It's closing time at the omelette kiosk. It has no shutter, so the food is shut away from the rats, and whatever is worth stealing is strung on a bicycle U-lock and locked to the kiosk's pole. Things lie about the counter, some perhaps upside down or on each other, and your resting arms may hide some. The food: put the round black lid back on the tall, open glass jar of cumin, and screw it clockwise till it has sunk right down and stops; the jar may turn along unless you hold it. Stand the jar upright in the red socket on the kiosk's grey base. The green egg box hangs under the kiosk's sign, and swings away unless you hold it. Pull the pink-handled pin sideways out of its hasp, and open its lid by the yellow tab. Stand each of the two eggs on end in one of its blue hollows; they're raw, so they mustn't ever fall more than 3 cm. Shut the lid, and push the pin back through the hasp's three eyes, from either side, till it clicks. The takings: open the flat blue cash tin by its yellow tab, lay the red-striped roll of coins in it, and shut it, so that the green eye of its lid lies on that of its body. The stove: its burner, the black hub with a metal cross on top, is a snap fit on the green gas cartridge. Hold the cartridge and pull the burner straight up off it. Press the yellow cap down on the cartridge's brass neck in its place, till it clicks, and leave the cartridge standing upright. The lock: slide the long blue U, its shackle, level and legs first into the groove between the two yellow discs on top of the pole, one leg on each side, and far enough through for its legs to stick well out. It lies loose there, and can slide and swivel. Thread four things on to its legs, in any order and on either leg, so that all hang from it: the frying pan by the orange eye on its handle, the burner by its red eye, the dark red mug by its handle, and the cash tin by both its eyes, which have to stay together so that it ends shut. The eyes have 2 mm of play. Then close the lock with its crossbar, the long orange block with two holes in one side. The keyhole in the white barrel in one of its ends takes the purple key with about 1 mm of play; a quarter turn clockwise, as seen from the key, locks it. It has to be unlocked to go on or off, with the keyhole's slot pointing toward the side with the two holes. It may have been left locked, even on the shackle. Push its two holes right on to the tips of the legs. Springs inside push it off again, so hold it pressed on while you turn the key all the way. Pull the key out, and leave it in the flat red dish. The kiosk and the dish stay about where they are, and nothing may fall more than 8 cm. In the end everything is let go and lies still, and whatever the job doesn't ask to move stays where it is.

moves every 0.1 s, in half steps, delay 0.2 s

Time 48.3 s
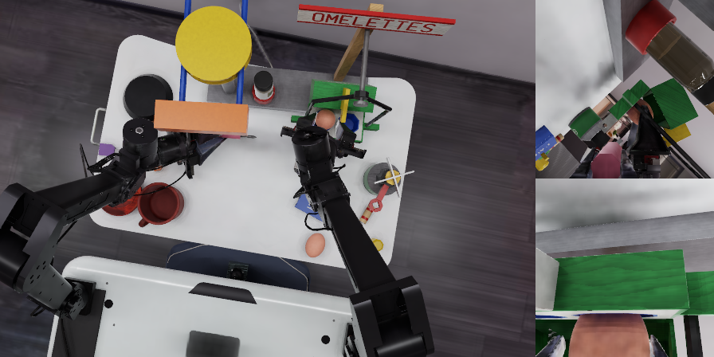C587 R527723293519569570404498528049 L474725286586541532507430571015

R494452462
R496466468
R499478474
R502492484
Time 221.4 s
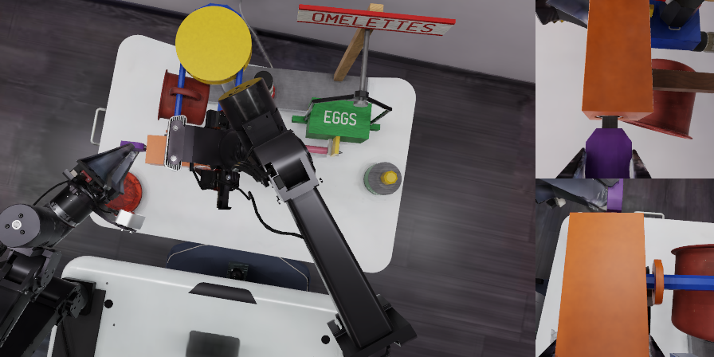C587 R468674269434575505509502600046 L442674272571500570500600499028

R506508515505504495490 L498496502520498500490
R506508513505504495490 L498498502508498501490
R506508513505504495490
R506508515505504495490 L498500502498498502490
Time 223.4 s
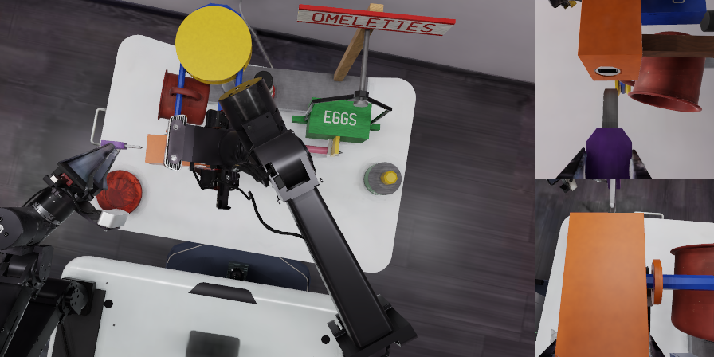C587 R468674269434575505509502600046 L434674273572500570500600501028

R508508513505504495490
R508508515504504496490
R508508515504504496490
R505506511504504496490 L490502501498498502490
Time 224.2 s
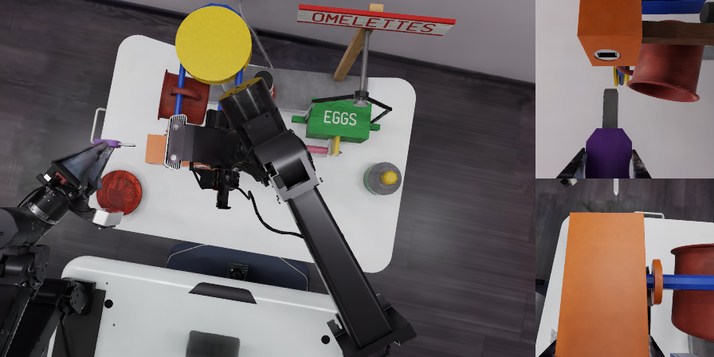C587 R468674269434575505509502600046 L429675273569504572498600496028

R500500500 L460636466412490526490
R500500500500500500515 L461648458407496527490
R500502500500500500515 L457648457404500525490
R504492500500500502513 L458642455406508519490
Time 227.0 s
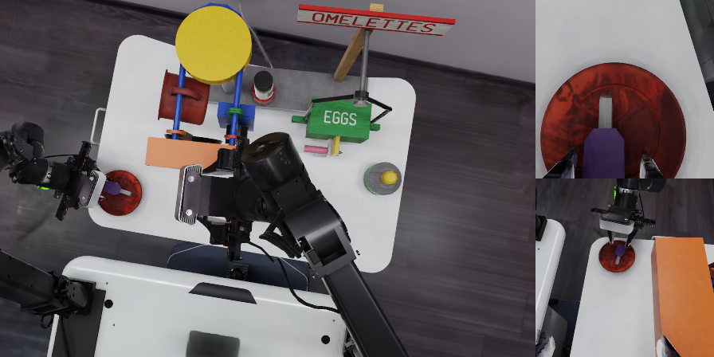C587 R471662252425566506510501600061 L405738257561577479466501406040

L488448497
L492464497
L496482498
L498492500
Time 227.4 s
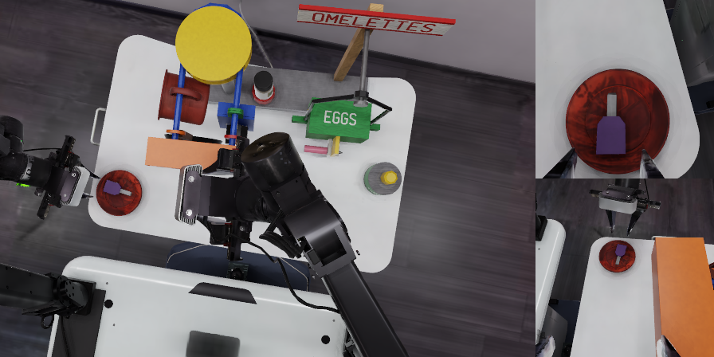C587 R471662252425566506509501600061 L403728257561576478466500406040

hold
hold
hold
hold
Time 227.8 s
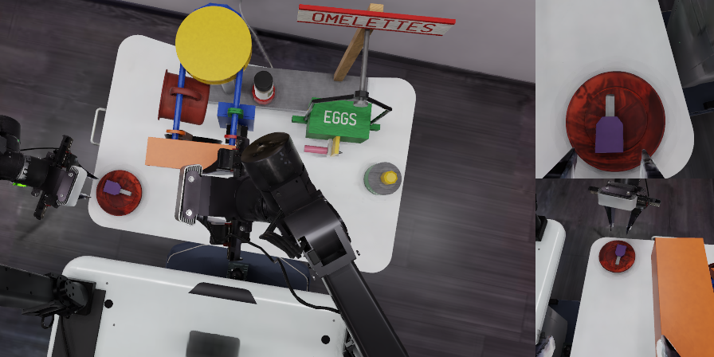C587 R471662252425565506509501600061 L402727257561576478466500406040

hold
hold
hold
hold
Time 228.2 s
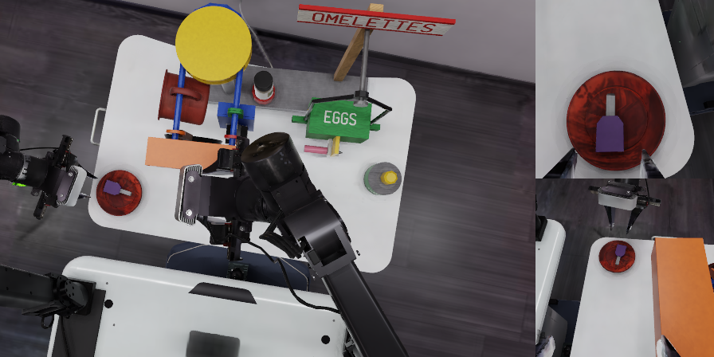C587 R471662252425565506509501600061 L402727257561576478466500406040

hold
hold
hold
hold
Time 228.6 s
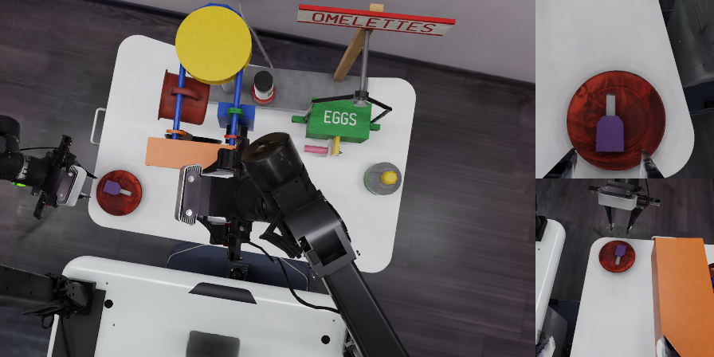C587 R471662252425565506509501600061 L402727257561576478466500406040

hold
hold
hold
hold
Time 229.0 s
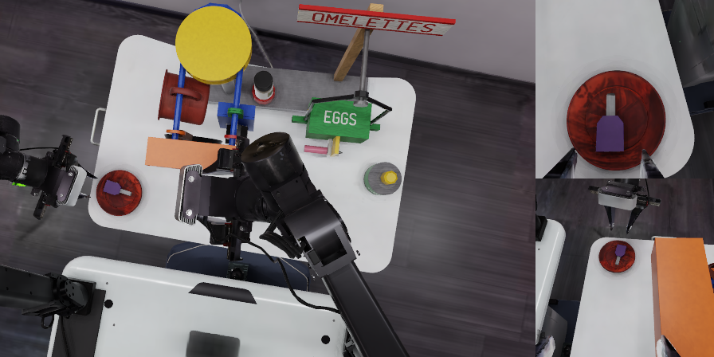C587 R471662252425565506510501600061 L402727257561576478466500406040

done
